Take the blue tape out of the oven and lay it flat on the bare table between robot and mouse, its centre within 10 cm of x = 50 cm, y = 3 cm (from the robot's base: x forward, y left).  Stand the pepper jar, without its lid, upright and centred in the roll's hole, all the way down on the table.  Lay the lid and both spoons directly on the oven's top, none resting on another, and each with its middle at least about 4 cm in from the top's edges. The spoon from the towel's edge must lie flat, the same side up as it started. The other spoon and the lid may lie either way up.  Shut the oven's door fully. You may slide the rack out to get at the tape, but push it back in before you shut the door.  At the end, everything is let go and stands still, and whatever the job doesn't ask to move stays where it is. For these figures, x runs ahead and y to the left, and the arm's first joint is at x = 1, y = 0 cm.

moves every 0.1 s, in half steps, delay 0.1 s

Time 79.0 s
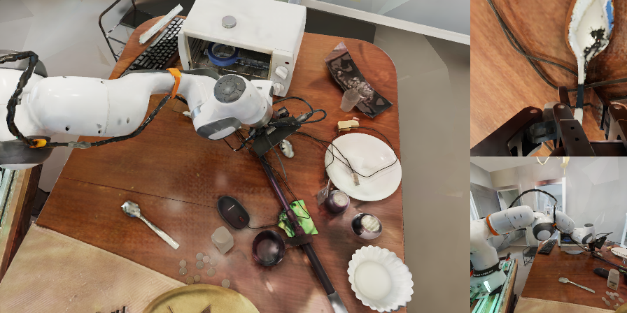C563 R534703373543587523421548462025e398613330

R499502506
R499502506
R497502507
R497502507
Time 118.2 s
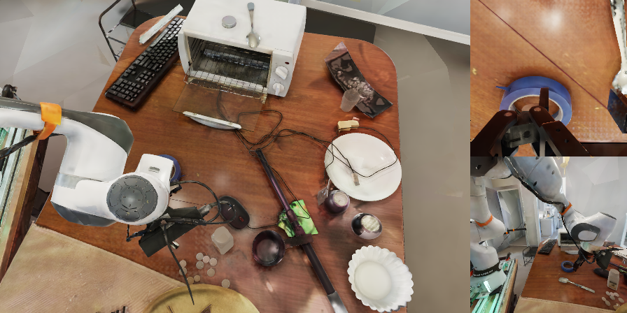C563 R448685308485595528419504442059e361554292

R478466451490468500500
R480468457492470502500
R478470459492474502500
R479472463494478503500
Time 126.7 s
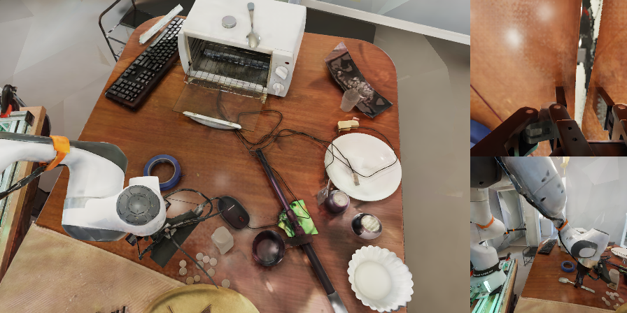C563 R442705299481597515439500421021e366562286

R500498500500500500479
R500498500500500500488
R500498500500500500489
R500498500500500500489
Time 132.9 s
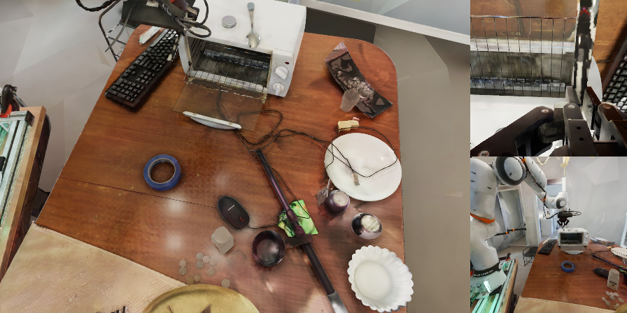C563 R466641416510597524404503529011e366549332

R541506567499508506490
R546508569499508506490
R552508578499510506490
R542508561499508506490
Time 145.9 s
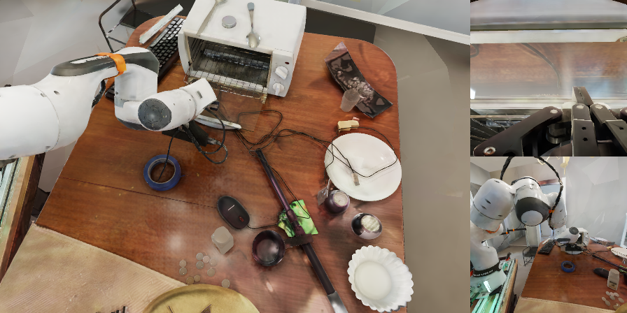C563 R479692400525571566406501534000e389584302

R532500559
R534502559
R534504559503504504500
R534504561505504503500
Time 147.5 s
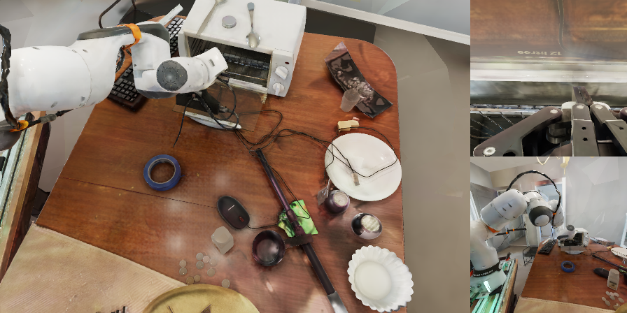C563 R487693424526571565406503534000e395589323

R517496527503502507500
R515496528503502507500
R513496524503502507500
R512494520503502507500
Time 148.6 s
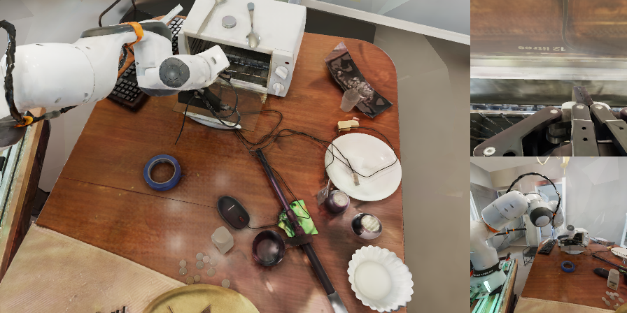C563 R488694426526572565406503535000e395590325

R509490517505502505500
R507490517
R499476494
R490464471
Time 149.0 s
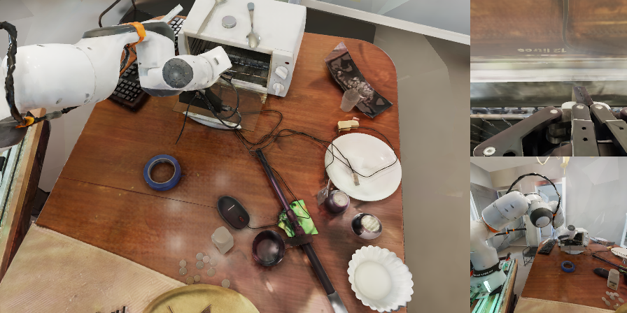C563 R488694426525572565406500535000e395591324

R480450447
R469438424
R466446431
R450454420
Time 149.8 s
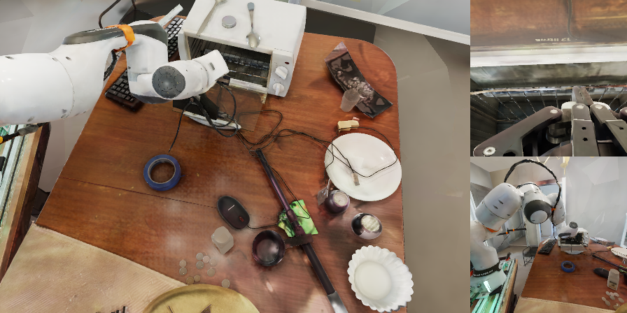C563 R486683413526569568407499537000e391583310

R404502404494494499500
R400506401494494499500
R399506399493496497500
R397506400493496497500
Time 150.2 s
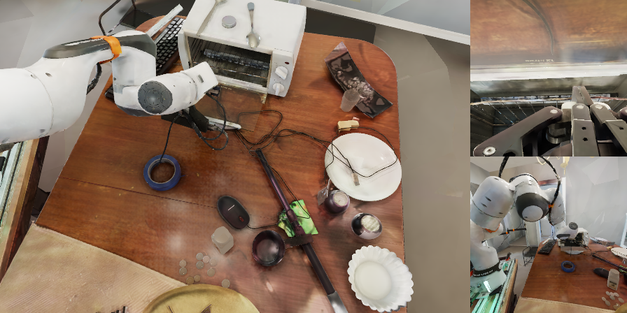C563 R477683402524569568406497535000e386579300

R414506423493496497500
R414506425493496497500
R412504423493496495500
R406504416493496495500
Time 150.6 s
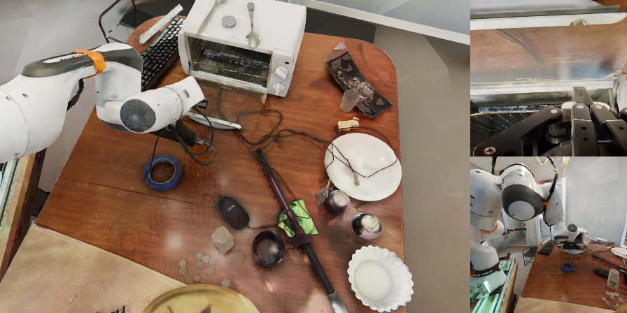C563 R469684393523569569406497535000e381577291

R419504428493496495500
R418508424493496495500
R414514423493496495500
R410516422493494495500
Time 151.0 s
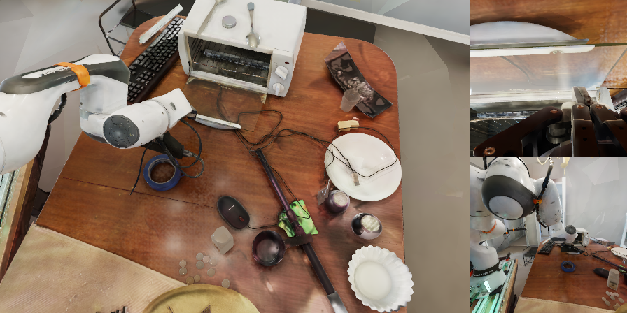C563 R462685384522569569406496534000e376576283

R419542430493494495500
R430564444493496493500
R446558464493496493500
R460570485497496494500
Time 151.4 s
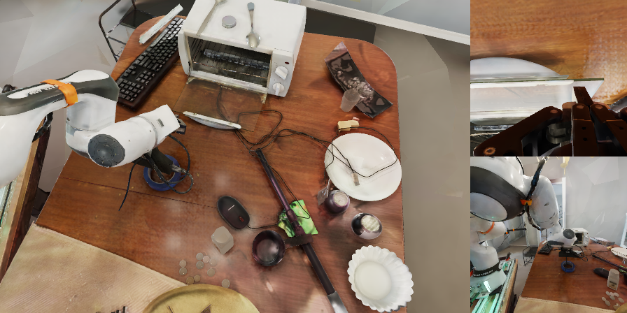C563 R454691375522571567406497534000e372577278

R471574499497496494500
R478562502497496494500
R489550516499498494500
R499536529498498492500
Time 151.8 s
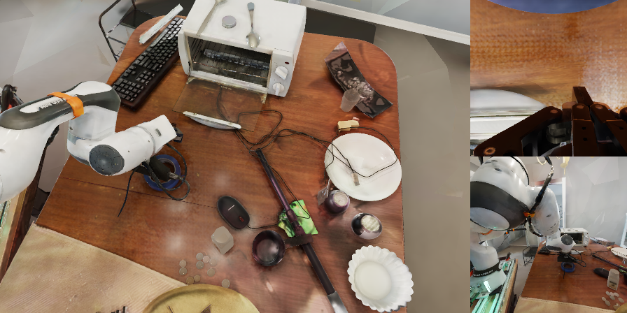C563 R452700376521571567406496533000e375582278

R500524522498498492500
R500518522497498493500
R500512520497498493500
R498510511497498494500
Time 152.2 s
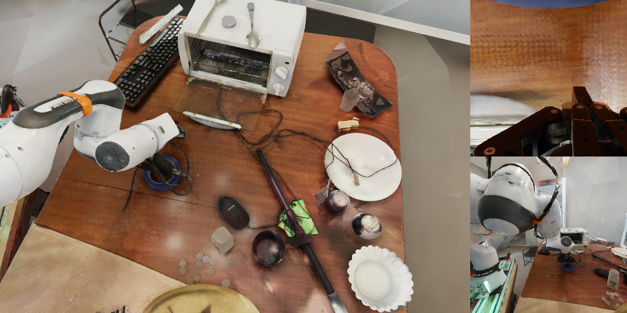C563 R453702381522570568406497533000e378585280

R496508511497498494500
R496508509
R496508509
R494508509
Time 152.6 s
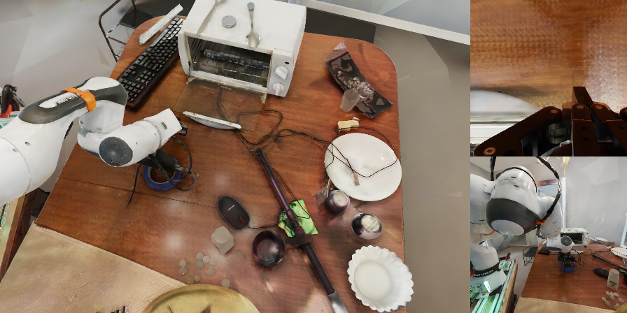C563 R454702384522570568405498532000e380586282

R494506511
R494506511
R495506505
R492508500
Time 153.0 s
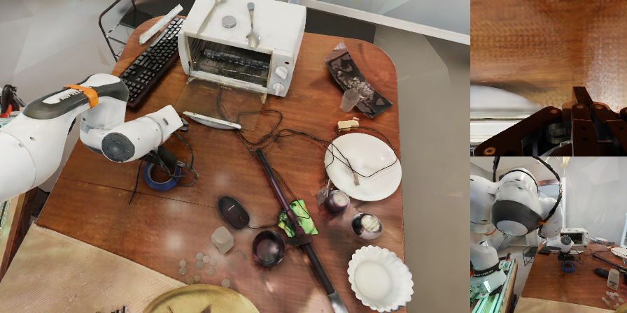C563 R455702386521570568405499531000e381587283

R491508494
R490508492
R490506490
R490506492
R488506492
R488506492
R488506492
R488506492
R488506492
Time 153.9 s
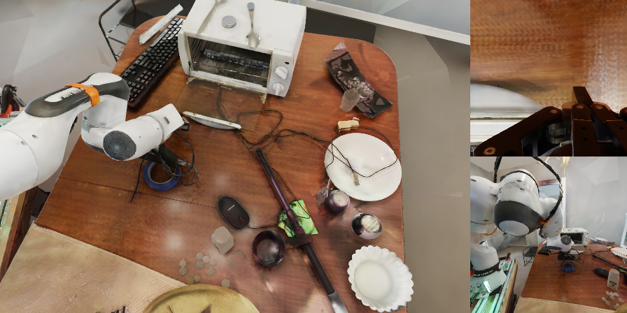C563 R456703387522570568405499532000e382587284

R486506492
R485504495
R487502496
R489500498
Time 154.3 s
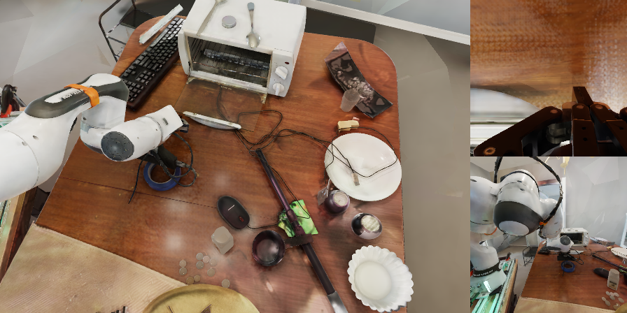C563 R455704386523571567405499533000e382587284

R491498498
R491498498
R491498498
R491498498
R491498498
R493498497
R495498497
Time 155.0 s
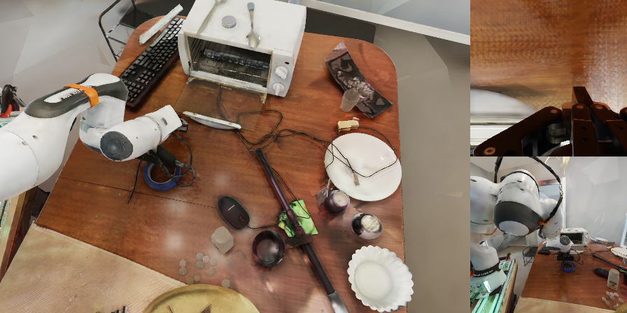C563 R454704386523571567405499533000e382587284

R497498496
R497498496
R497498496
R497498496
R501496506
R505496517
R509488527
R513480536
R515458534
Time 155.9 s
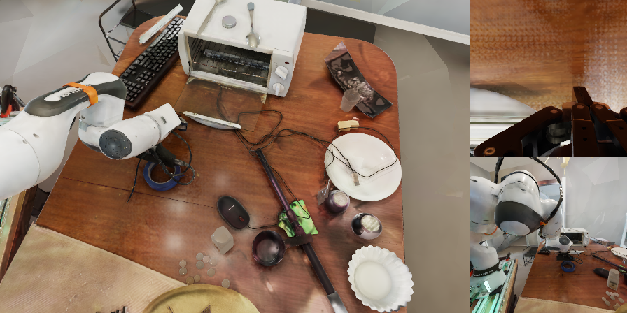C563 R454703388523571567405500532000e382587285

R515438528
R517418523
R516400530
R516390540
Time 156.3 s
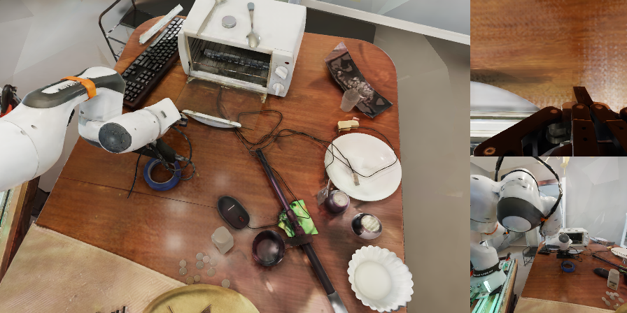C563 R455699389524571566405501533000e382583287

R511388545
R510392551
R508398553501498506500
R507406560501498506500
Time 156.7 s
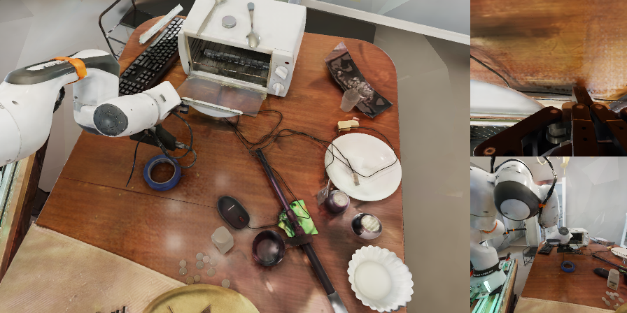C563 R458686394525571566406502533000e380575290

R510414563501498506500
R511420569501498506500
R516424574501498506500
R518430582501498506500
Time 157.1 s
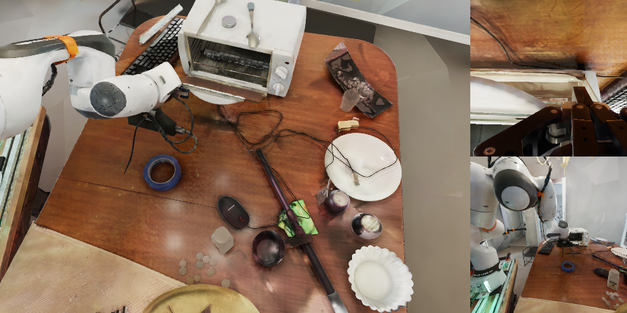C563 R459677400525571566406502533000e378569295

R521434588501498506500
R524440591501498506500
R526446593501498506500
R525456587
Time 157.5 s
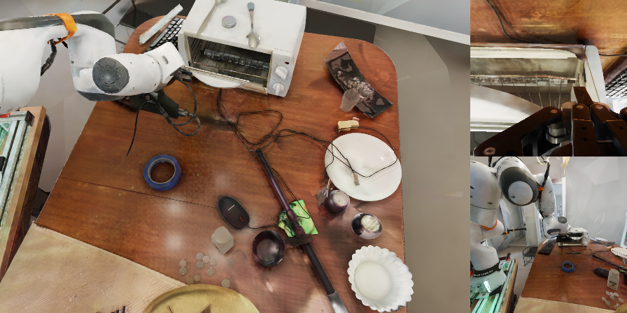C563 R461671410525571566406502533000e379566302

R524464581
R522472571503500506500
R520478563503500506500
R515482548503500506500
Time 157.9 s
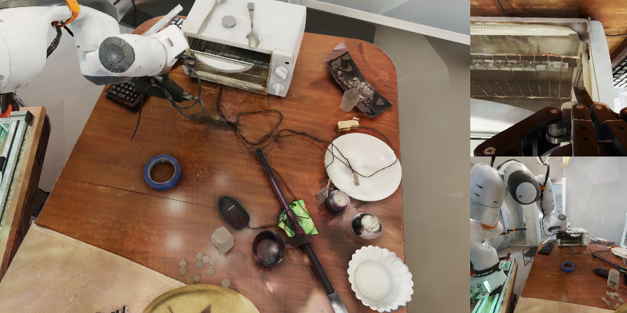C563 R464668418525571566406503533000e380565309

R515486544501498506500
R514486540501498506500
R514488540502500508500
R511488535502500508500
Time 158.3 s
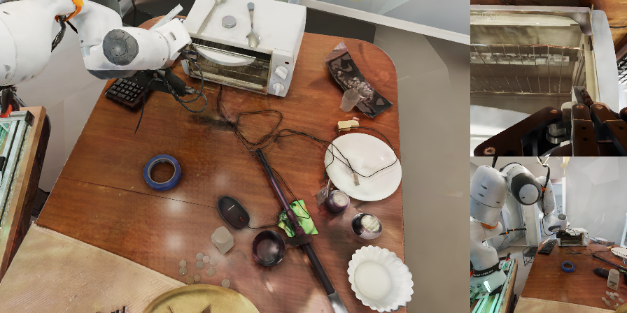C563 R465668422525571566405503532000e381565312

R511488535501500506500
R511488535503500506500
R511488537503500506500
R511488537503500506500
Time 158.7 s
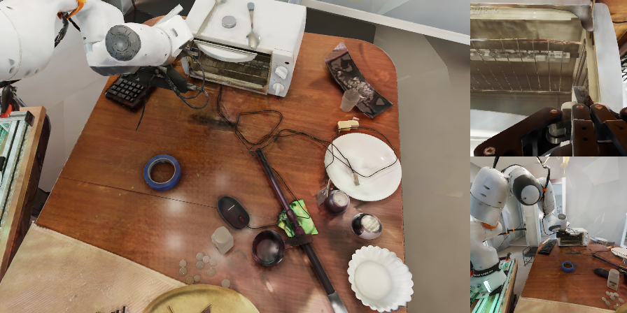C563 R466668424525571566405503532000e382566314

R510488533503500506500
R510488529503500507500
R507486525503500507500
R507486527503500507500
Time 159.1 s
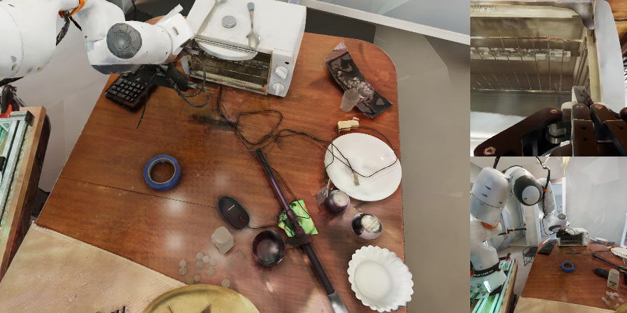C563 R466668425525571566405503533000e382566315

R507486527503500506500
R507486527503500506500
R507486527503500506500
R507486527503500506500
R508486533503500506500
R511486537503500506500
R512486540503498506500
R510486541503498506500
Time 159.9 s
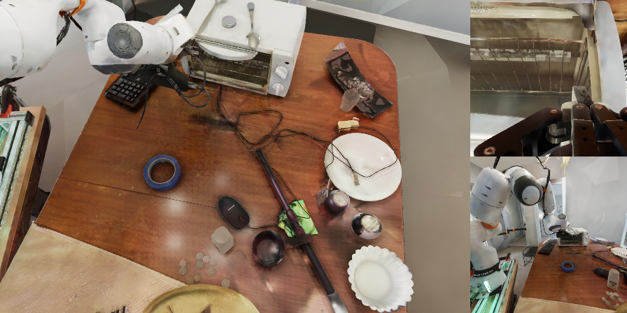C563 R466668425525571566406503533000e382566316

R508484541503498506500
R508482541505500505500
R506482542505500505500
R506482542505500505500
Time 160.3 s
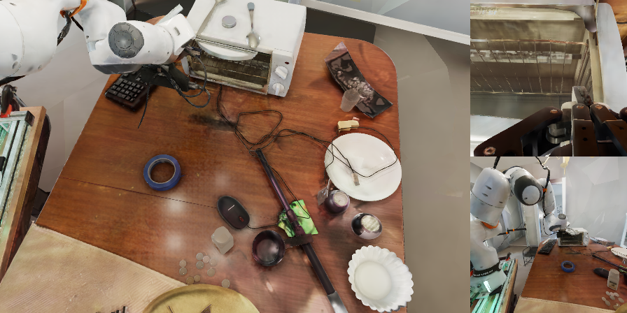C563 R467668425525572565406503533000e382565315

R506482542505500505500
R506482542505500505500
R506482542505500505500
R499476518505500505500
R493470493505498505500
R484462469505498505500
R477458441505498505500
R468464417501498506500
R461470402499498506500
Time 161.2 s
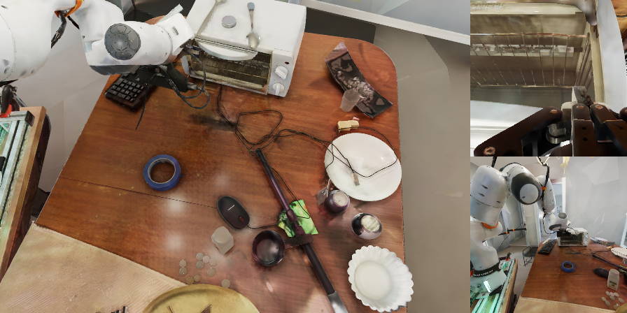C563 R467664420526570567406502534000e379564310

R462474397496498509514
R468478398492500510505
R473482414492500510500
R486484415488504511500
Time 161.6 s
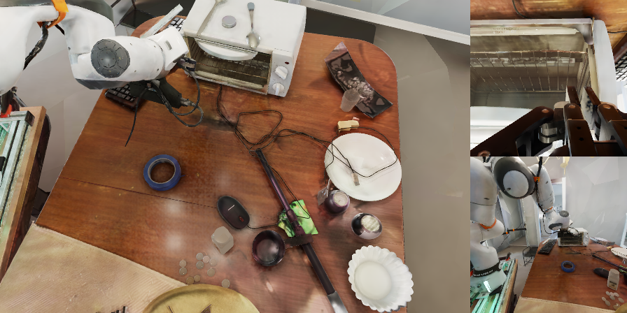C563 R465661404525571565407500536004e373560301

R494488416484506513506
R503488410481508516506
R501488433484506513500
R508488427482510514508
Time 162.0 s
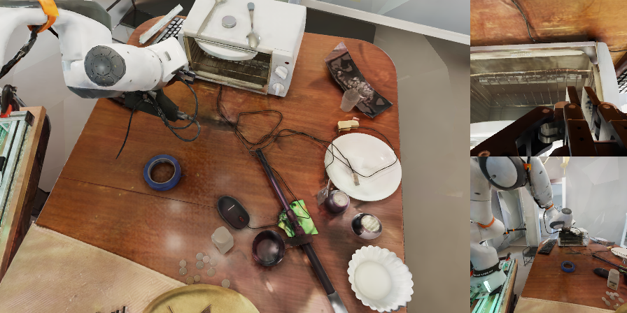C563 R465661392524576560408499538011e368555301

R514486424483512516508
R519486411481514516505
R517484431486510513500
R519482431486510513508
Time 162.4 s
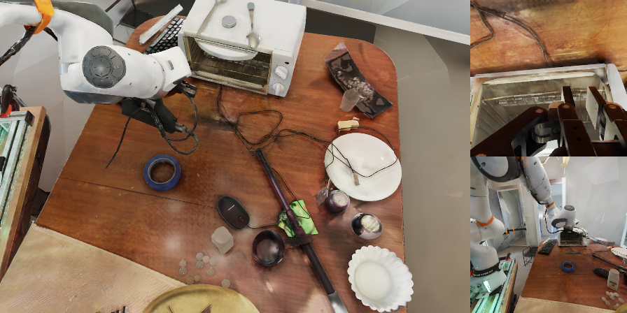C563 R468662380524582552410498544019e364550304

R519482429485510515508
R523484418483512518506
R519484437486508513500
R520482435484510513507
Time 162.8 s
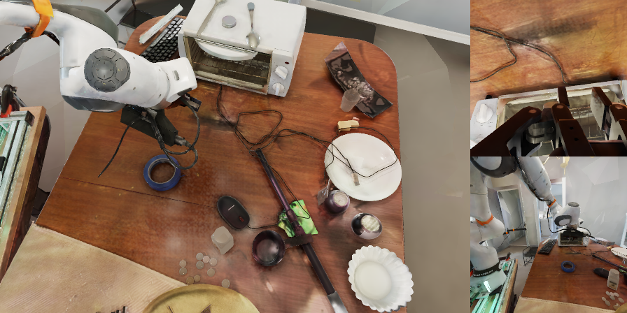C563 R471662369522587545413497549027e362548306

R520484433485510515507
R523484420483512518505
R519484439487508515500
R520484437487510515508
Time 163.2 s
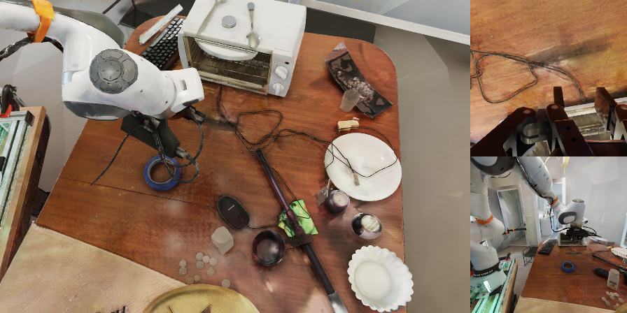C563 R474662358520591537416496554034e361547308

R520486433485510515508
R522486422483512516506
R517484442488510512500
R519484437489510514508
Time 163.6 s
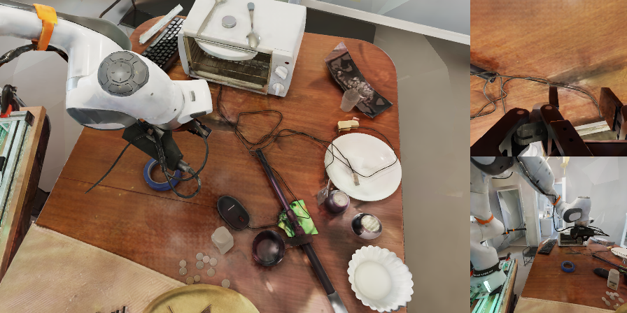C563 R477661346518594529419497559042e362548308

R520486433487512515508
R523488420483512518507
R519488441489510514500
R523490441489510514508
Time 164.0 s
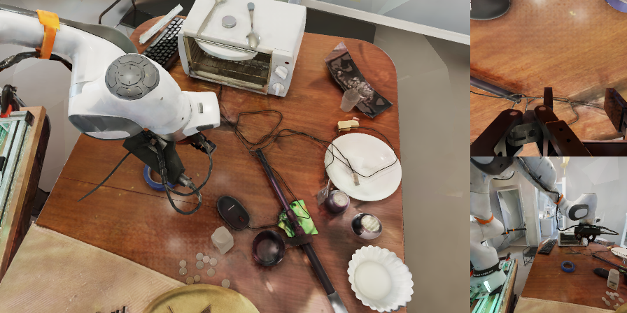C563 R479660334514597520423498564051e362548308

R527494438489512516508
R530498425487512517505
R526500446490510514500
R529502441490510514506
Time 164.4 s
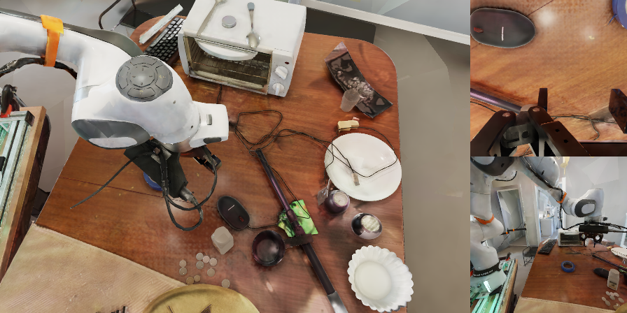C563 R482659323511599512427500568059e364550307

R529504437491512516506
R532502425487514517505
R528502444490510514500
R529506441492510514500
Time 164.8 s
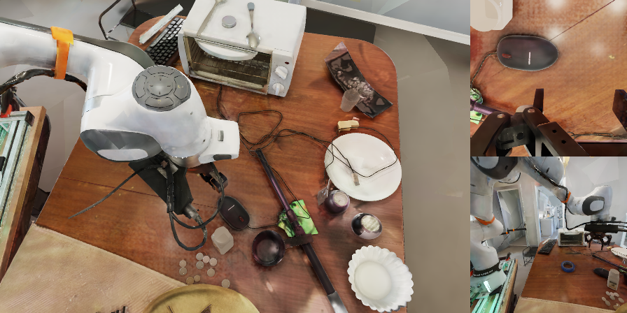C563 R485659312507600505430501572065e368553306

R529512437494508513500
R530516425494510513500
R526514444496508511500
R524520444500506508506
